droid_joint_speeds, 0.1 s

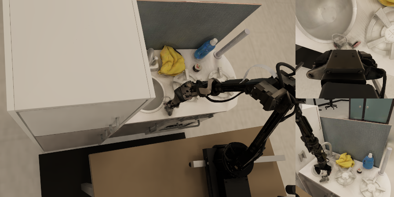R joints 26 28 42 5 19 -5, 222 106 68, 0 0 -100, 45 -89 0, 55. Camera -9 498 850, 28 -33 -90, -8 -94 32

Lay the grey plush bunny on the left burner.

[0.00, 0.16, -0.04, 0.04, -0.17, -0.03, 0.01]
